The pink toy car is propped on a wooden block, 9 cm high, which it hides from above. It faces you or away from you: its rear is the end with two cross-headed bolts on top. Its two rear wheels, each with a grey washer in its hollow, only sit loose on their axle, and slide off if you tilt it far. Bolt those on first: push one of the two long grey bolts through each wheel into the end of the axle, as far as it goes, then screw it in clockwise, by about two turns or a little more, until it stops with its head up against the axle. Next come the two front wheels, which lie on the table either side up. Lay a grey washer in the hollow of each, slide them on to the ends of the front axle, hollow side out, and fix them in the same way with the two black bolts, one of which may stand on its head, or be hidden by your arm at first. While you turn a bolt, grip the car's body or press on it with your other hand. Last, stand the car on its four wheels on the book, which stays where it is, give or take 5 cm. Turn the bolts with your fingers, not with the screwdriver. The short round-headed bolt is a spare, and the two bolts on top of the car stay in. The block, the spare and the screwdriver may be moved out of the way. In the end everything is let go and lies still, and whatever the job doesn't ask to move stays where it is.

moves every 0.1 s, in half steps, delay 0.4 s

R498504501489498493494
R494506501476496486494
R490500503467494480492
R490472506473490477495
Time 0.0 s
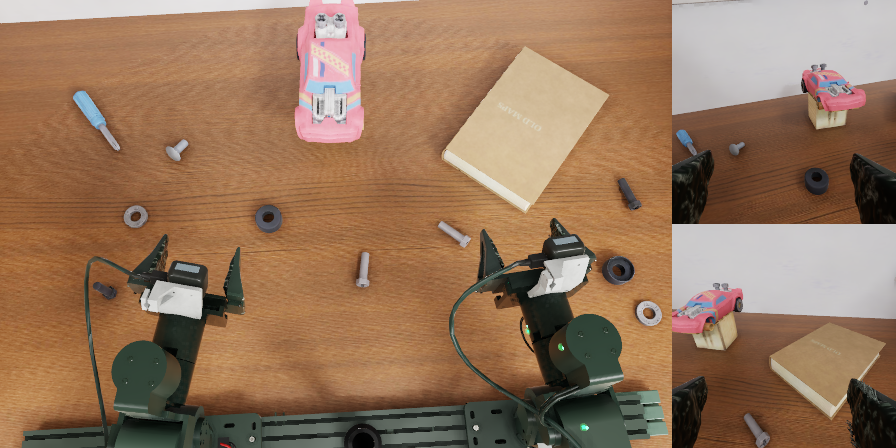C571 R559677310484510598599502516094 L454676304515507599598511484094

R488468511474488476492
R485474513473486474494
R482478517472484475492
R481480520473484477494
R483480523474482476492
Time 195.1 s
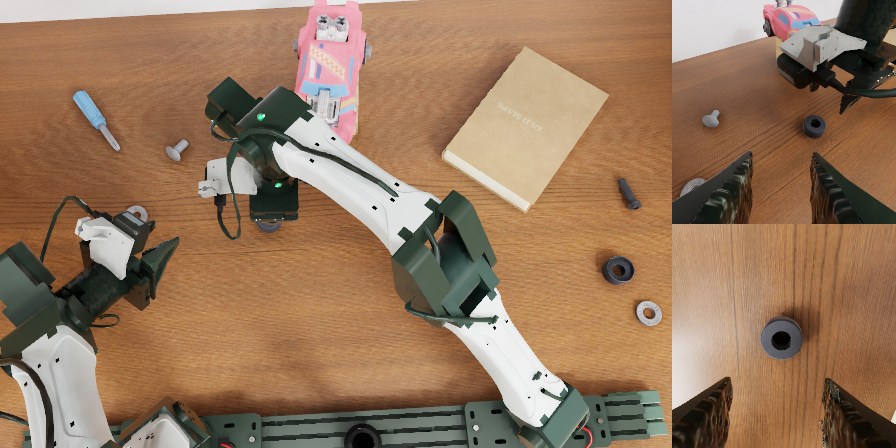C571 R472702328484599499493500600061 L439683310551542575583500444041

L503496498
L503500498
hold
hold
hold
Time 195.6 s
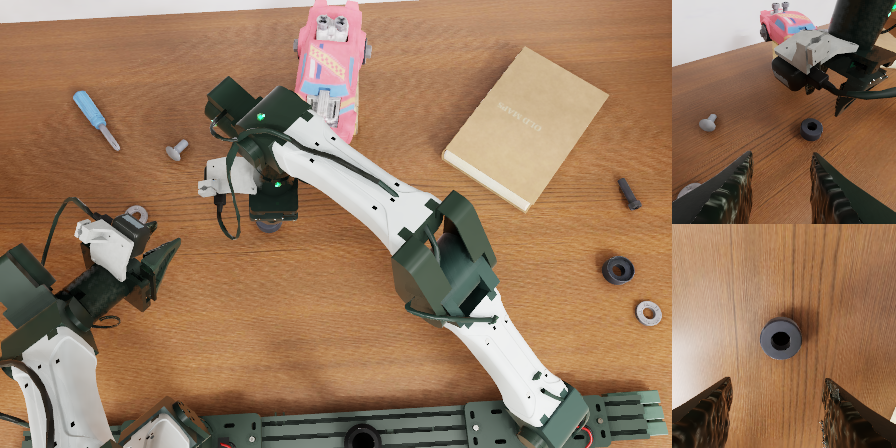C571 R472702328483599499493500600061 L440682309553539575582500442041

hold
R496520500
R491538501
R492562498
R498580492494502494500
R506578487493502492500
R509566488493502492500
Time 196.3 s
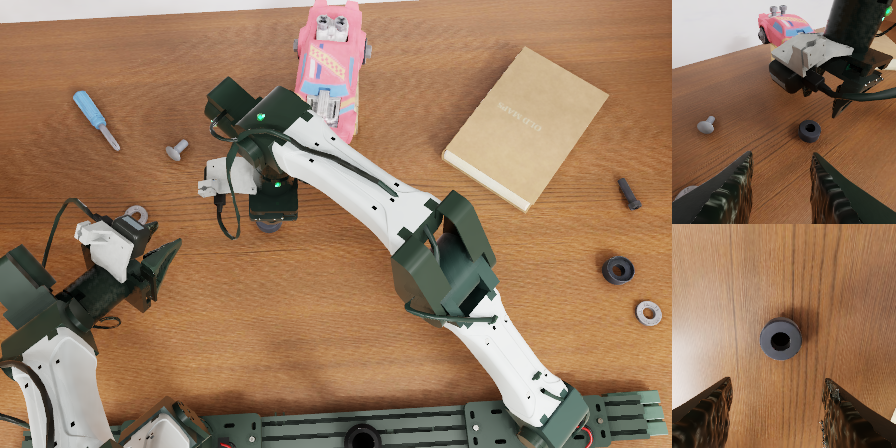C571 R471703328483598500493499600061 L440682309554538575581499442041

R510550490495500496500
R507544492
R510536490495500496500
R512526489495500496500
R510520490495500496500
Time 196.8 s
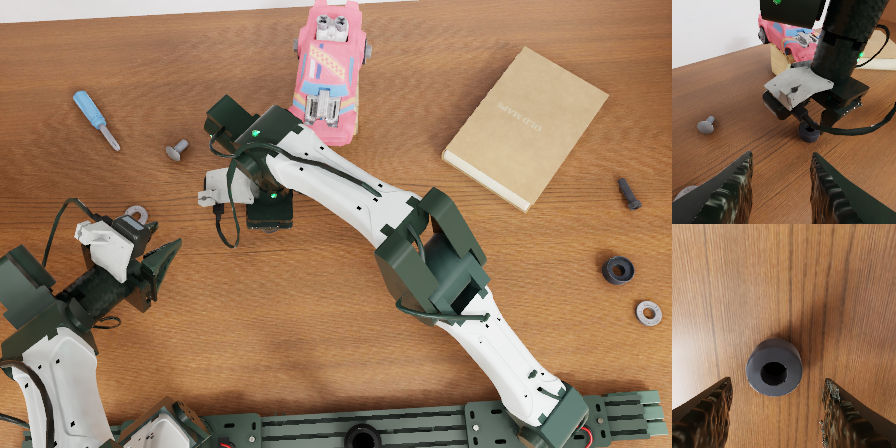C571 R469714329483598500494499600061 L440682309554538575581499442041

R510518490
R508516491
R508516491
R508514491
R505510493
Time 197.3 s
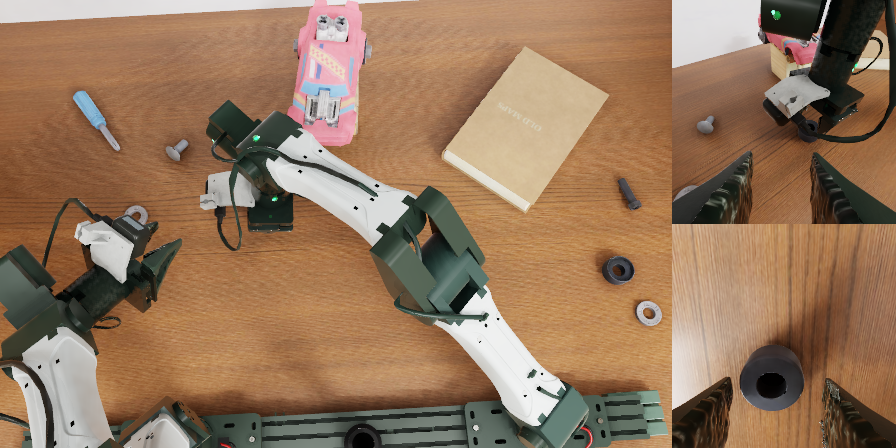C571 R469716329483598500494499600061 L440682309554538575581499442041

R501504497
hold
R498498501500500500473
R498498501500500500473
R498498501500500500486
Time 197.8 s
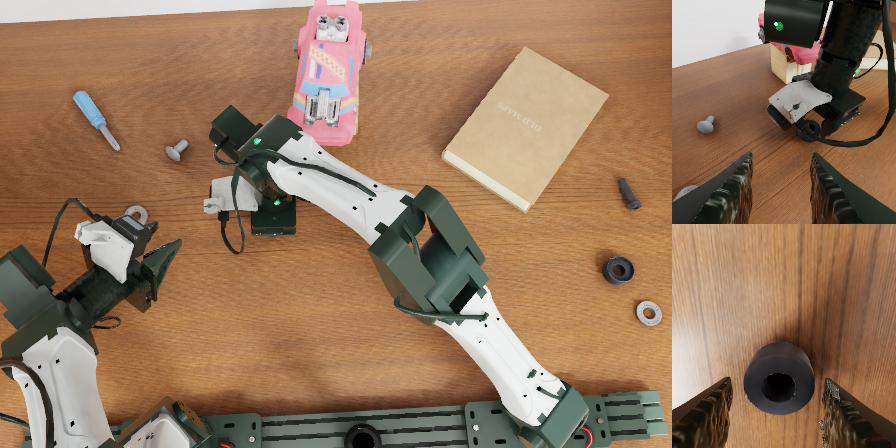C571 R470719328484599498494501600061 L440683309554538575581499442041

R498498501500500500492
R498498501500500500492
R498498501500500500492
R495486503502500503490
R492472507506500506490
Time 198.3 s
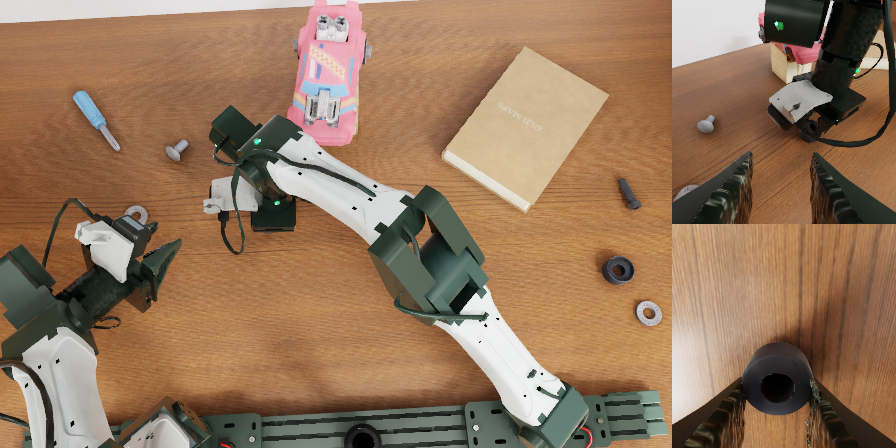C571 R470719328484599498494501600043 L440683309554538575582499442041

R492452509507506512490
R490434510508510518490
R493424511506522527490
R499418510502532531490
R506422506498538536490
R516434504492542535490
R526442501488544535490
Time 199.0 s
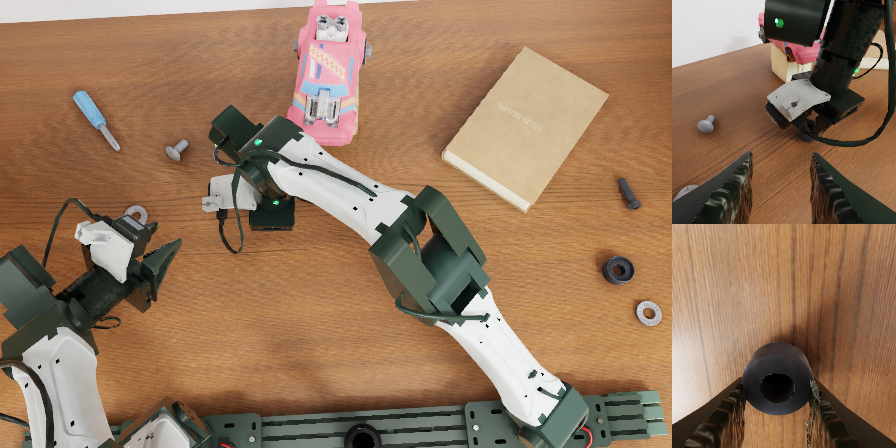C571 R469718328481598500496499600043 L440683309554538575582499442041

R527444498486544536490
R527442494483544538490
R528440488483542538490
R530440485481542539490
R533442481481540539490
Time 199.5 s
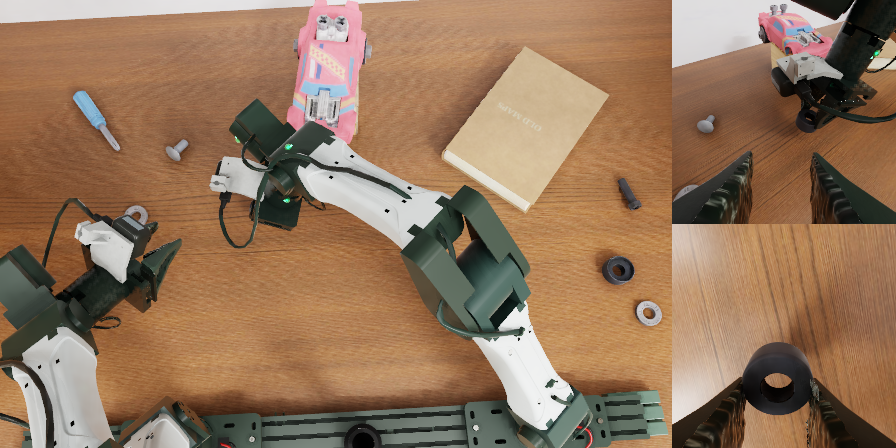C571 R469711329463593505519502598043 L440683309554538575582499442041

R535444480478538538490
R536448479476536539490
R533450485475536540490
R531452486475534540490
R527450491473532541490
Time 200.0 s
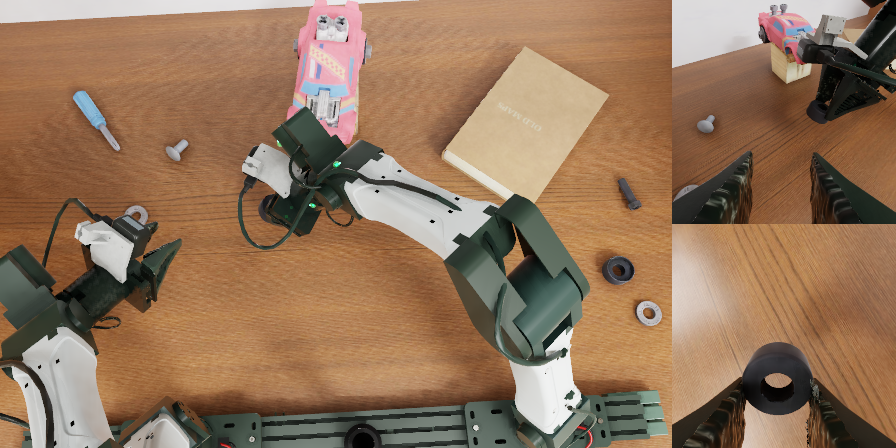C571 R474706327445583509542518589043 L440683309554538575582499442041

R526450492471530542490
R528450493471528542490
R529450490468526541490
R533448485468524541490 L516498521505508497500
R535446484467522542490 L533494541511516491500
